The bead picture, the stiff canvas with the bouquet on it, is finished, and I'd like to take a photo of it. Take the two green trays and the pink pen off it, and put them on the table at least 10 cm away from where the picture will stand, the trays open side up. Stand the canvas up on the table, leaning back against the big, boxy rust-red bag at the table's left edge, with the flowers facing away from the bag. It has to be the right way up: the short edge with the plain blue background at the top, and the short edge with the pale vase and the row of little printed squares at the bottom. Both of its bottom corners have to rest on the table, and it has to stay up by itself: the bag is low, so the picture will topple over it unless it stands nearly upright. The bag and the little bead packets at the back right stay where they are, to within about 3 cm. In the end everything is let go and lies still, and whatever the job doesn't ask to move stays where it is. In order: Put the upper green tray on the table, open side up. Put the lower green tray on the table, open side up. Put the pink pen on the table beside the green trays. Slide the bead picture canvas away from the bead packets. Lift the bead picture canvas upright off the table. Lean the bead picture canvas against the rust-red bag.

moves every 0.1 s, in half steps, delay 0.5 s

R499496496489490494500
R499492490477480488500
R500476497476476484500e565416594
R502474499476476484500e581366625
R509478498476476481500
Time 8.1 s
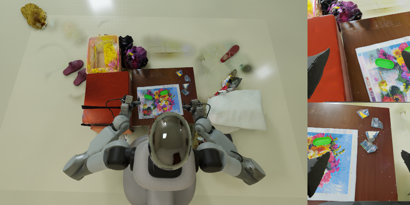C572 R561798353490563577598495517092e635749231 L460789360511558581598506483093e389755233

R510482497476478481500
R513484497475478480500
R512486490469474479500e501302615
R522484486461470476500e482258626
R541480483455468470500e447192641
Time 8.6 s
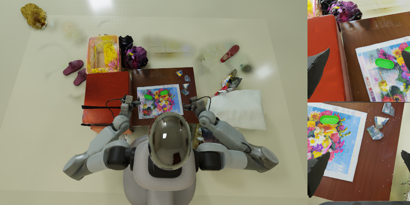C572 R560796348484581556592492538092e645733248 L460789360511558581598506483093e389755233

R564474482449466462500e413150644
R598468485447466453500e370112638
R637460493448470442500e329092620
R678456513462486440500e337130569
R696450538478502447500e356192516
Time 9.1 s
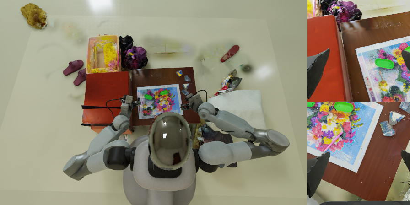C572 R550795345477588542584496555092e646710270 L460789360511558581598506483093e389755233

R668448548493512461500e386280484
R601458535492502472500e408374497
R530482498479484481500
R507486496474478482500
R503490503487488490500e417456532
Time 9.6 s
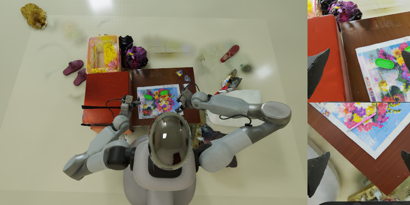C572 R551794337485598511567502574092e630675294 L460789360511558581598506483093e389755233

R508496509498496494500e459478511
R505500503
hold
hold
hold
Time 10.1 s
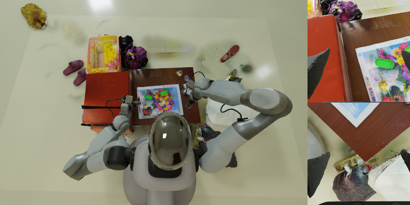C572 R563788340501600497560501580092e609648297 L460789360511558581598506483093e389755233

hold
R485520516500490506500
R469540535502480511500
R466544537502480511500e464518547
R466544537502480511493e450512549
R470546542503476510493
R474544538501478510494
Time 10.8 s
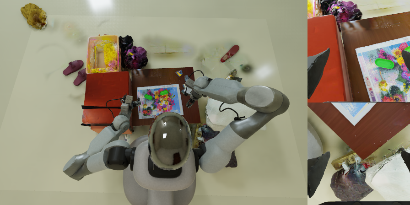C572 R563789341501600497558502582092e603647301 L460789360511558581598506483093e389755233

R469544537501480510494
R464546544503478513495e477542544
R467544539502478511500e481542540
R471544540502478509495
R464544544503478513495
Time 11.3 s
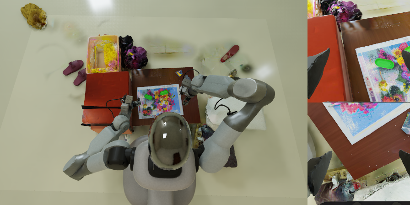C572 R555800350490600498539506592086e597654312 L460789360511558581598506483093e389755233

R466542540502480511500
R470544542502480511495
R463546545503476513500e498570531
R468544543503480510500e501568526
R466542543503482513494
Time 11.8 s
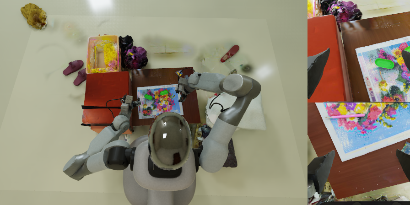C572 R547811360480598497519507598079e593666321 L460789360511558581598506483093e389755233

R465544546503478513495
R467542541503478510500
R467542544503478510495
R467544544502478511495e487588516
R471542543503482510500e491588511
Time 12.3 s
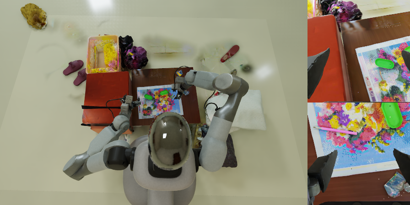C572 R540822369471595494499506600074e590682329 L460789360511558581598506483093e389755233

R481524533502492509500
R484518527502492506500
R484518524502490506500
R484520519502490506500
R489516518503492503500e496544498
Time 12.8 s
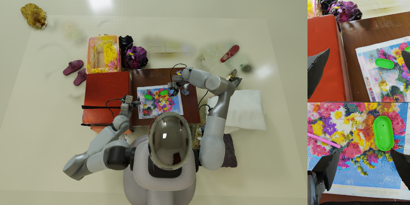C572 R533834378464592488478504597067e585699334 L460789360511558581598506483093e389755233

R490512516503494503500e500540497
R487508516500496506500
R496510514501496504500
R490510513503496503500
R491510511501496502500
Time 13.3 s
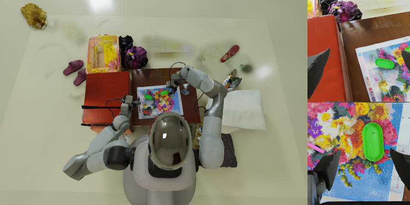C572 R530839383462591486469502595067e581710335 L460789360511558581598506483093e389755233

R492506509501496502500
R497502505e505518496
Re510512497
hold
hold
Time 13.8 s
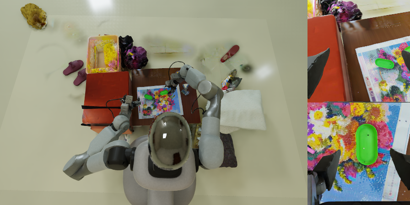C572 R527841386459590485465500594067e580717335 L460789360511558581598506483093e389755233

hold
hold
hold
hold
hold
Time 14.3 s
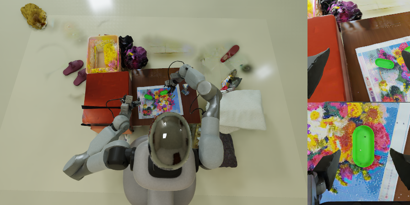C572 R527842387459590485464499593067e579720335 L460789360511558581598506483093e389755233

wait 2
R496518498
R493534498
R489538496
R493520501
R495514504
R495514507e498526494
R494516502e499530493
R491512502
R498510504
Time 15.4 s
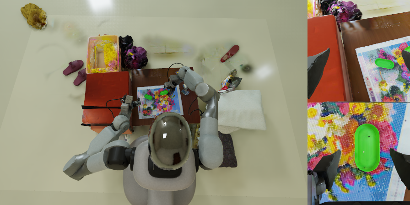C572 R526848385459590484465500594067e578725334 L460789360511558581598506483093e389755233

R498512504
R495514504
R497510503
R498502504500500500464
R497498505500500500464
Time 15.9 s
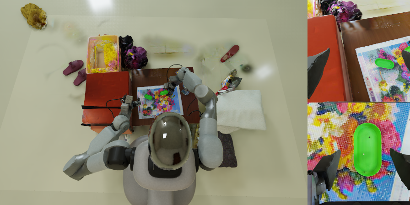C572 R526851385459590485465500594067e577730333 L460789360511558581598506483093e389755233

R497500503500500500473
R496502498500500500490
R496502498501500502493
R496502498501500502493
R496502498500498500493
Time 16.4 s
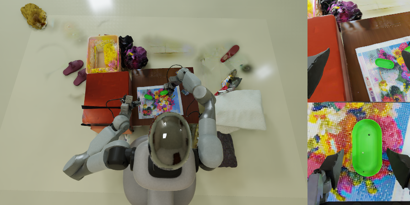C572 R525853386459590485465500594040e575732332 L460789360511558581598506483093e389755233

R496502498
R496502498
R497502497
R497502497
R497502497
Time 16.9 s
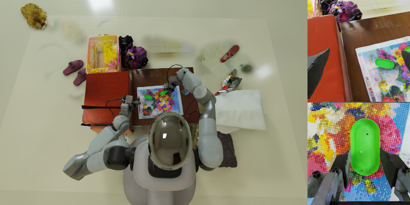C572 R525853386459590485465499594039e576731333 L460789360511558581598506483093e389755233

R496502498
R497502497
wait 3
R496502498
hold
hold
R497472497
R497444497
R516434500501504502490
R536442498501510502490
R557468483500516500490
R564482479500518500490e590472476
R563490475498516501490e582484472
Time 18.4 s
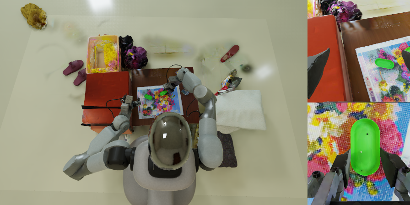C572 R524849385459590484464500593039e579728332 L460789360511558581598506483093e389755233

R557490480500518503490
R560492480498520501490
R570492480498520501490
R545494488500512500490
R545494488500512500490
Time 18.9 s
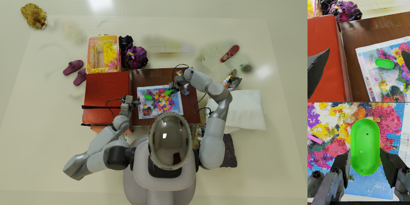C572 R538842381458590490476500597039e596717330 L460789360511558581598506483093e389755233

R554492486501516502490
R578496483500522500490e567492453
R548496488500514500490e545498467
R539494490501514502490
R551494485501516502490
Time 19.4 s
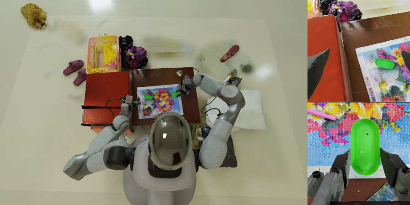C572 R549841376456590495489500599039e610713323 L460789360511558581598506483093e389755233

R575496480500522500490
R546496489500514500490
R543496489501512502490
R553498488501516502490
R569502485500520500490
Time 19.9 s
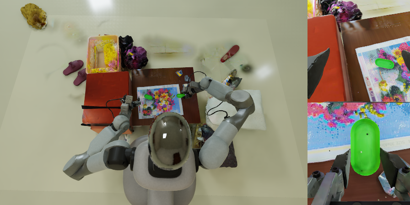C572 R564841372456590502504500600039e621712315 L460789360511558581598506483093e389755233

R546516489500514500490e524512469
R526528493500508500490e510522484
R520530499502506499490
R515514505
R508510506
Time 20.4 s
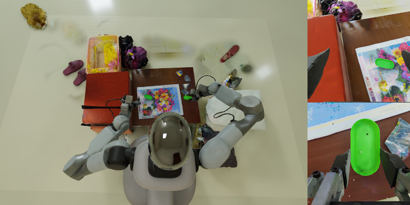C572 R577842367457590508518500598039e629711307 L460789360511558581598506483093e389755233

R505514509
R505518506
R502514509
R502512509
R502506509
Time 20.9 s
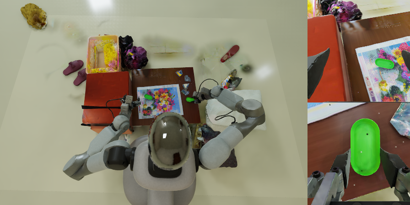C572 R580848365457590509521500598039e631714304 L460789360511558581598506483093e389755233

R502506509
R502508509
R502506509
R502500509501502502520
R502496509501502502520
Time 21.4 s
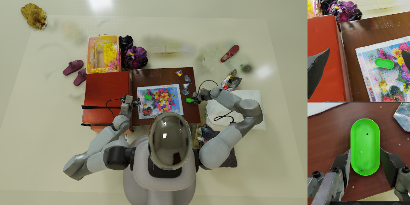C572 R581852365458590509521500598039e630717305 L460789360511558581598506483093e389755233

R502496506500502500516
R502496506500502500506
R502496506
R501496507
R501496507
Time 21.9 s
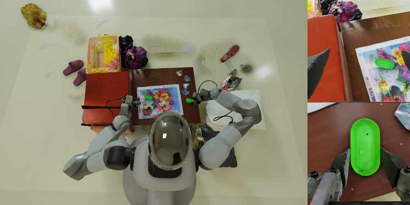C572 R581854366457590510521500598052e629718306 L460789360511558581598506483093e389755233

R501496507
R502496506
R502496506
R502496506
R502496506
R502496506
R501496504
R501496504
R501498504
R501498504
R501496504
R501496504
R501498504
R501498504
R500462503
R498426504
R470428508
R443454504501502502500
R448476497
R444488503
R436496508502504499500
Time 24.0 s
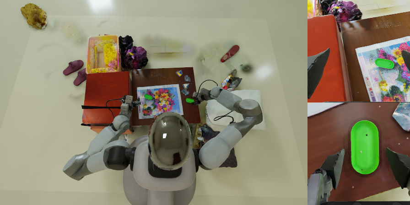C572 R581847366458590510523500597057e630716305 L460789360511558581598506483093e389755233

R417496505e488516513
R441498498500502503500e494516505
R442500500
R437500504500504500500
R418498502
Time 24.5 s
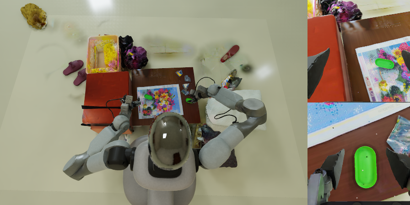C572 R569841368458590512525499597057e631711305 L460789360511558581598506483093e389755233

R442498500500502500500
R445500500
R436500502500504500500
R418498502e476528518
R442498500500502503500e485524510
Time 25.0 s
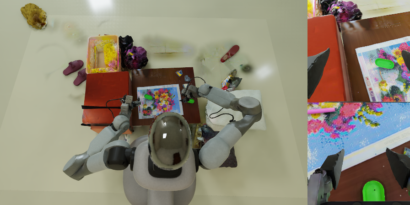C572 R552841369458590513528499596057e627714309 L460789360511558581598506483093e389755233

R444500503
R437502504500504500500
R422498504500504500500
R446498502
R446500502500502500500
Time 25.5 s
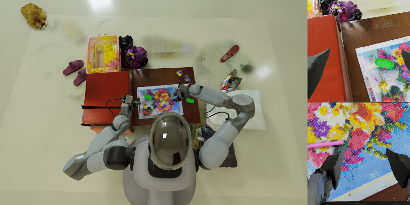C572 R537841369458590514530500595057e621718314 L460789360511558581598506483093e389755233

R437502504
R422498504501504502500
R447498506
R450502503500502500505
R441502508500504500505e453502528
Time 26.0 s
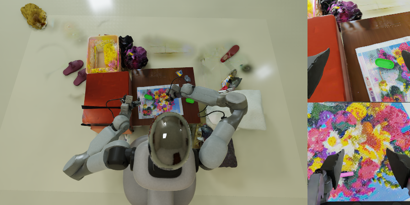C572 R523842370459590515534500594057e614722319 L460789360511558581598506483093e389755233

R427498507500504500500e445500531
R451498508
R462500509
R465500509502504499500
R463500506e465492517
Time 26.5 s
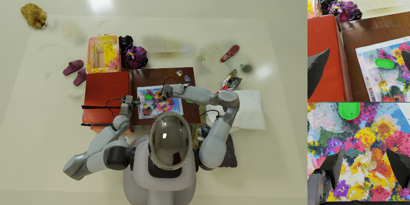C572 R506842371458590516537501593060e606726323 L460789360511558581598506483093e389755233

R469500503e467484517
R482500510
R488500508502502499500
R490500506
R487500503e479486510
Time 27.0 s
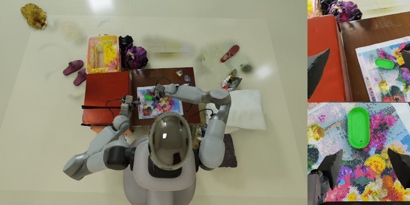C572 R493842371459590516538501592061e596727328 L460789360511558581598506483093e389755233

R485500505e478484511
R488498508502502499500
R494500508
R498500504
Re495492504
